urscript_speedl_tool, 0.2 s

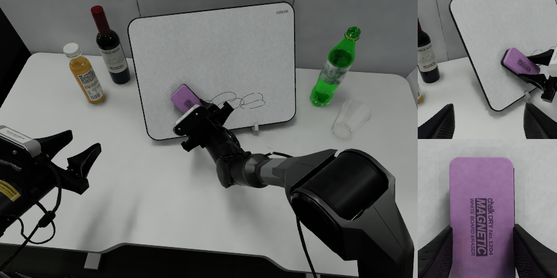R -32 584 432, -39 31 87, 73 -47 50, 47. L -230 455 263, 41 33 85, 90 -1 -44, 57. Camera 685, 0 86 52, 100 0 0

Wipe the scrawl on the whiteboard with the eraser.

speedl(in_tool([0.057, -0.079, 0.013, 0.00, 0.00, 0.00]), a=5) # right
rq_move(251) # right
speedl(in_tool([0.000, 0.000, 0.000, 0.00, 0.00, 0.00]), a=5) # left
rq_move(110) # left
